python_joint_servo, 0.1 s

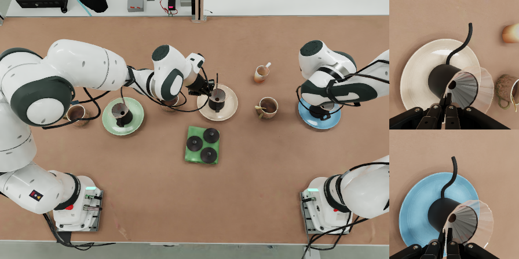R joints 32 1 -19 -146 -35 129 50, 397 -528 112, -7 -49 -87, -14 -86 50, 7. L joints -30 31 -23 -115 -23 166 -32, 426 -38 110, 5 -50 -87, 9 -86 50, 5. Camera -92 12 1041, 35 1 -94, 1 -100 -1
right.servo_j([0.555, 0.016, -0.324, -2.551, -0.612, 2.253, 0.866])
right.gripper.move(0.007)
left.servo_j([-0.525, 0.533, -0.399, -2.004, -0.404, 2.900, -0.550])
left.gripper.move(0.005)

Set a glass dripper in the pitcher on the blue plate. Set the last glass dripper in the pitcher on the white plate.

right.servo_j([0.553, 0.027, -0.320, -2.541, -0.608, 2.247, 0.865])
right.gripper.move(0.000)
left.servo_j([-0.525, 0.533, -0.400, -2.004, -0.411, 2.900, -0.546])
left.gripper.move(0.000)
